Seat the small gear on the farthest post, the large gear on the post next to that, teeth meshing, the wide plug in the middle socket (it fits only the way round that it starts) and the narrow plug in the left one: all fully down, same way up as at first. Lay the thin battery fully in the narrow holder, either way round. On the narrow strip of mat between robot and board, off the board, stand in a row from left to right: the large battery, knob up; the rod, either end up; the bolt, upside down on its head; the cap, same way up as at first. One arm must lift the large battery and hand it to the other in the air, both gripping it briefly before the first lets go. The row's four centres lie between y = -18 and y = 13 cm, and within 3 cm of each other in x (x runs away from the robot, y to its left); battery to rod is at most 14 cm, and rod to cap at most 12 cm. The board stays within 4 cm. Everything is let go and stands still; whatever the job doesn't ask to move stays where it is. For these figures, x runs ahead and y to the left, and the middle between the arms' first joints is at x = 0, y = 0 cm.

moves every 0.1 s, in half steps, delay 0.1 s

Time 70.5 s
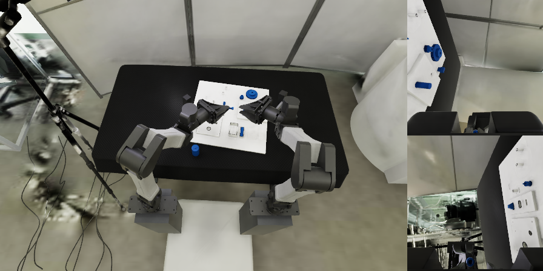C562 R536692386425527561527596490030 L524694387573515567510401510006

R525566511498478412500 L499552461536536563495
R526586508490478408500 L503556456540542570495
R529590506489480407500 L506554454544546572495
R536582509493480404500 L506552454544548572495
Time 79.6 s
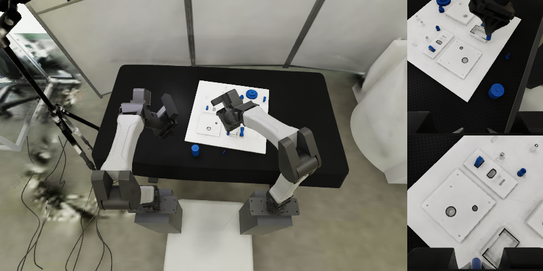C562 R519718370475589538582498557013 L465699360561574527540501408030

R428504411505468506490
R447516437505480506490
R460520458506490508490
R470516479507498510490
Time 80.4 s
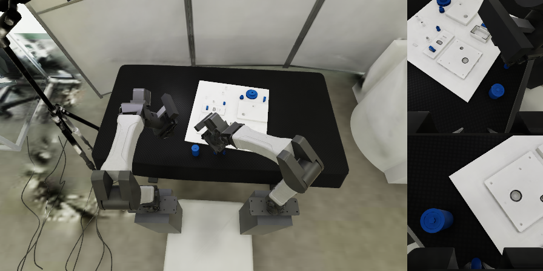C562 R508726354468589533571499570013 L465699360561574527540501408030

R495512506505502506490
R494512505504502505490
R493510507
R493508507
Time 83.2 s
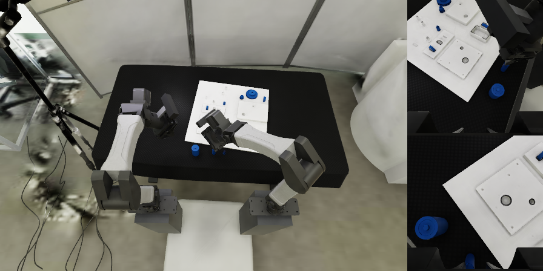C562 R510721361468587539577499564028 L465699360561574528540501408030

R541482636503526500500
R544496643500526500500
R544496646500526500500
R542490647503526500500
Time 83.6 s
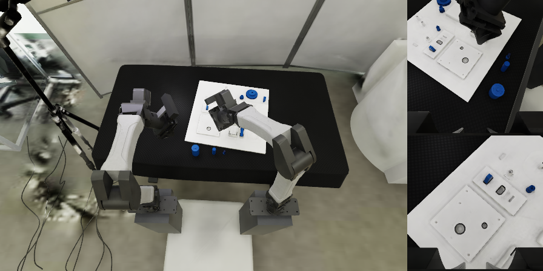C562 R517720385476586546588499548028 L465699360561574528540501408030

R539486647504526502500
R535492630501522502500
R534500616500520503500
R530508582497516500500
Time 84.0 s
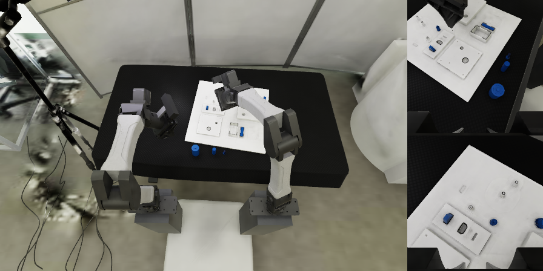C562 R522719410480583552593499536028 L465699360561574528540501408030

R524514557494510499500
R517514527494506499500
R512510513494502499500
R510504503
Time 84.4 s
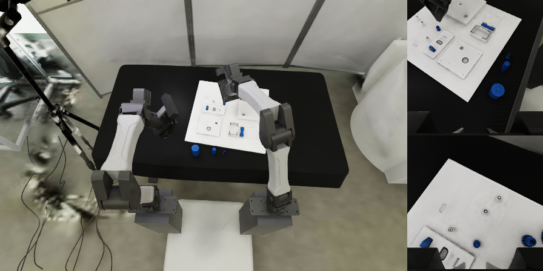C562 R525721417483583553595499532028 L465699360561574528540501408030

R507500503
R504498502
R504498502
R504500502
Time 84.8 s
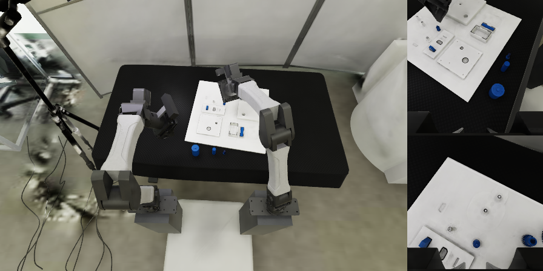C562 R525721417483583553595499532028 L465699360561574528540501408030

hold
R504502499
R506502498
hold
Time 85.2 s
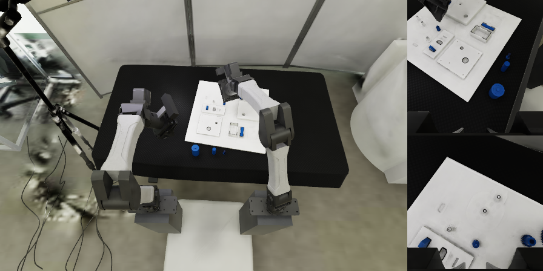C562 R526721418484584552595499531028 L465699360561574528540501408030

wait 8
R494504502
R491508504
R490518510
R490526517
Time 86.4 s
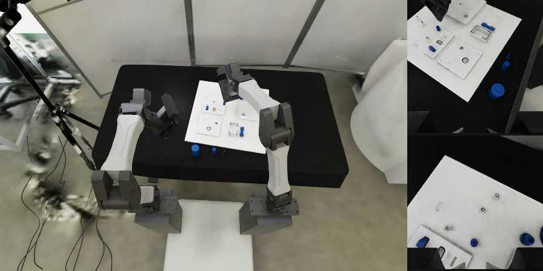C562 R526722418484585551595499531028 L465699360561574528540501408030

R486534525
R484538529
R482534530
R484528529507498503500
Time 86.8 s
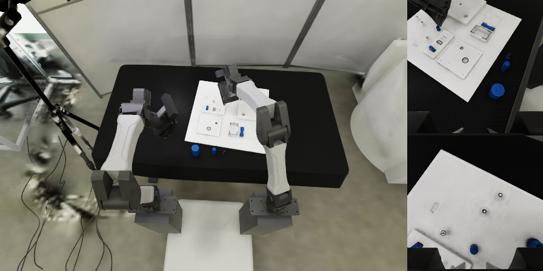C562 R525729420485586549595499531028 L465699360561574528540501408030

R484518526507498503500
R484512526507498503500
R485508523507498503500
R487506519507498503500
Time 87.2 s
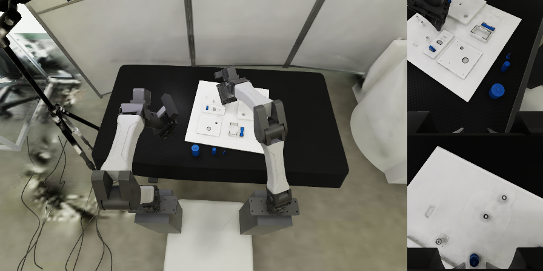C562 R524732423484585550595499531028 L465699360561574528540501408030

R489504513
R491504511
R490502510
R491502509
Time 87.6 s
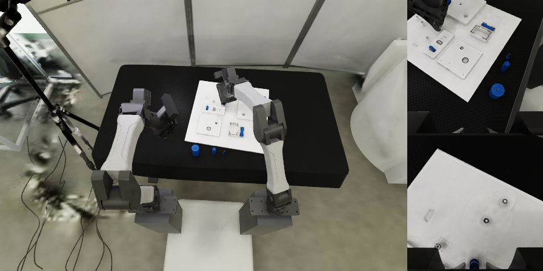C562 R524733423484585550595499531028 L465699360561574528540501408030

R491502509
R491500509
R492500506
R494500505
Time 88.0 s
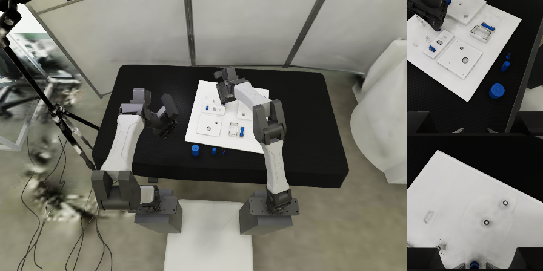C562 R524733424484584551595499531028 L465699360561574528540501408030

R494498502
hold
hold
hold
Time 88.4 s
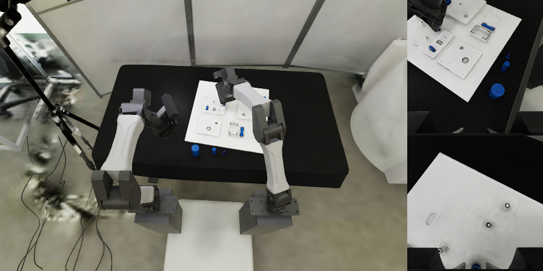C562 R523733424483584552595499532028 L465699360561574528540501408030

hold
hold
R502500499500500500473
R502502499500502500473
R502502499499500498486
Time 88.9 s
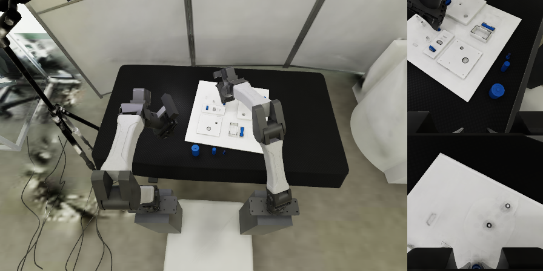C562 R522733425483584552595499532009 L465699360561574528540501408030

R502502499499502498491
R503502498499502498491
R503502498499502498491
R502496499
R500492497
R501476494
R502462489
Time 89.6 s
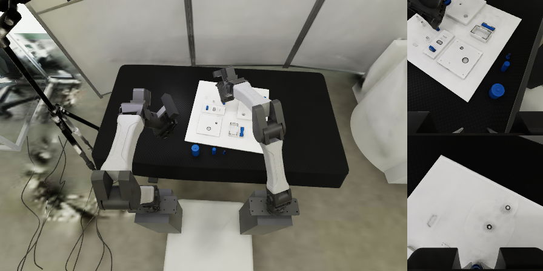C562 R522732425483583552595499532009 L465699360561574528540501408030

R505448469497498500491
R507434451
R512430410500492500492
R515426381503490500492
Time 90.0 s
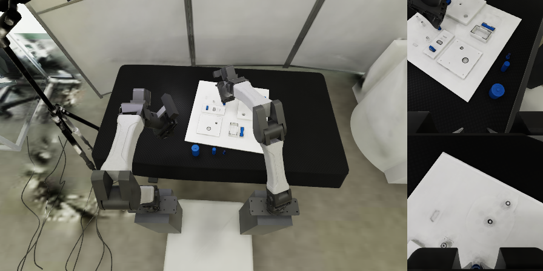C562 R523730419483585549594499533009 L465699360561574528540501408030

R515438356506486501492
R512452356511482505492
R510466353512480506492
R508472354512480506491
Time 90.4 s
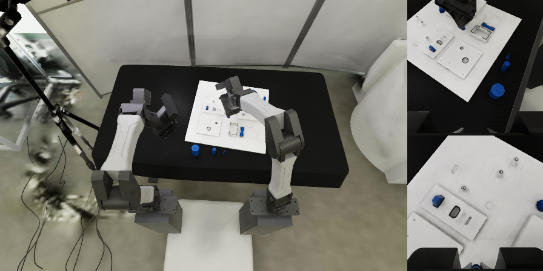C562 R527725392481587545592499540009 L465699360561574528540501408030

R507474359512482506492
R505474363513482508491
R505486378510484507492
R506500389509488506491
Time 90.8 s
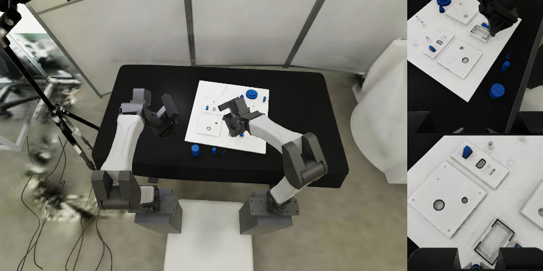C562 R529724367476586545587499549009 L465699360561574528540501408030

R505518418506492505492
R506528436505498504492
R505528462506502505492
R502522479506504505492
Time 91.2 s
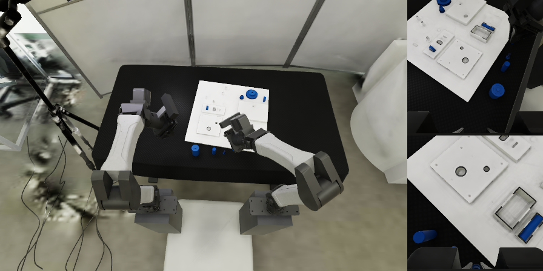C562 R530729354473586543584499554009 L465699360561574528540501408030

R499514496509506506492
R498508504509506506492
R499508506509506506492
R501512504506506505492
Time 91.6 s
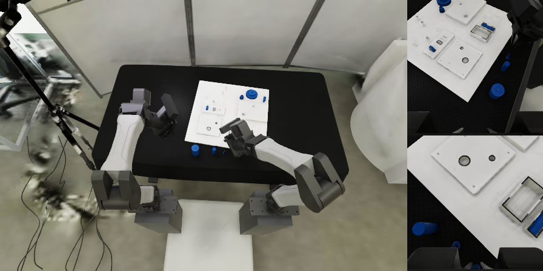C562 R530732353472585544584500554009 L465699360561574528540501408030

R504514502505506504492
R503516500504506502492
R504514499
R504512499
